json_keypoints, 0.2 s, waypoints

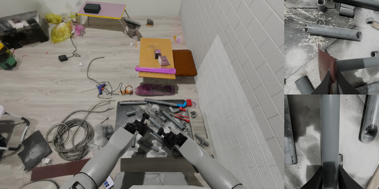R 384 -95 62, 23 34 -91, 84 -55 0, 21. L 460 43 122, 35 -41 -84, -60 -79 13, 9. Base. Camera 160 58 1083, 50 1 -86, 1 -100 0
{"right": {"points": [357.0, -135.7, 171.5, 367.1, -83.3, 62.1, 401.4, -105.8, 62.2]}, "left": {"points": [418.1, 92.1, 223.4, 451.6, 31.6, 124.4, 468.9, 54.2, 120.6]}, "base": [0.0, 0.0, 0.000]}

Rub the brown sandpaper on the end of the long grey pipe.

{"right": {"points": [312.5, -159.4, 173.3, 331.2, -113.9, 63.4, 347.8, -125.0, 63.5]}, "left": {"points": [420.8, 94.7, 224.4, 458.7, 41.3, 123.4, 470.4, 57.4, 121.3]}, "base": [-0.4, 0.0, 0.000]}
